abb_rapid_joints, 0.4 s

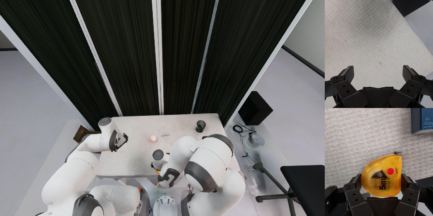R joints 26 9 22 -161 -21 169 36, 221 40 31, 2 0 -100, -22 -97 0, 66. L joints 1 -32 15 -162 10 130 91, 329 332 215, 0 0 -100, -77 64 0, 85. Camera -61 -12 1119, 65 4 -76, 3 -100 -2
T_ROB_R: MoveAbsJ [26.1,8.8,21.7,-161.3,-21.2,169.4,36.2], vmax, fine, tool0;
T_ROB_R: g_MoveTo 65.7;
T_ROB_L: MoveAbsJ [0.5,-32.3,14.8,-162.2,10.3,130.4,90.8], vmax, fine, tool0;
T_ROB_L: g_MoveTo 84.8;

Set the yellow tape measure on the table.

T_ROB_R: MoveAbsJ [26.2,8.8,21.7,-161.3,-21.2,169.4,36.5], vmax, fine, tool0;
T_ROB_R: g_MoveTo 25.5;
T_ROB_L: g_MoveTo 85.0;
